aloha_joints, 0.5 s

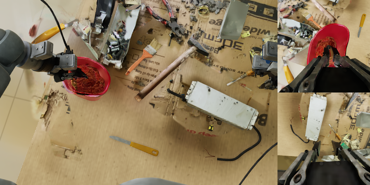R joints -8 49 -46 71 -8 -21 -69, 504 -249 165, -1 8 -100, 100 9 -1, 39. L joints 52 -41 -4 -69 -1 -2 62, 408 310 109, 15 -55 -82, -96 -26 0, 8. Camera 104 49 1192, 26 6 -96, 23 -97 0
[0.912, -0.716, -0.066, -1.200, -0.017, -0.034, 1.091, 0.08, -0.135, 0.850, -0.798, 1.232, -0.143, -0.370, -1.199, 0.38]

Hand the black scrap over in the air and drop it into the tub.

[0.906, -0.725, -0.061, -1.185, -0.010, -0.039, 1.087, 0.35, -0.135, 0.850, -0.798, 1.232, -0.143, -0.370, -1.199, 0.39]
